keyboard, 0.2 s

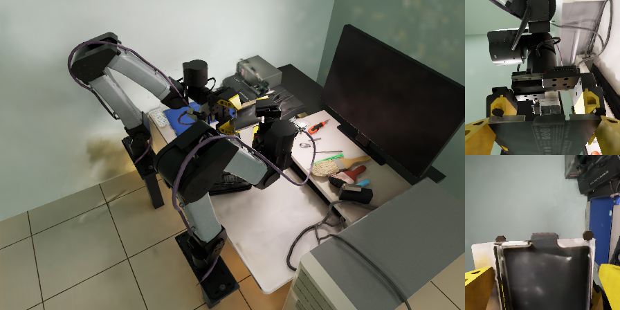R 71 573 683, -24 1 97, -3 100 -2, 93. L 8 571 671, 70 3 -71, -1 100 3, 83. Camera 787, -1 73 68, 100 1 0

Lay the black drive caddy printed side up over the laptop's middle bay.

R> s1 L> d1 x17
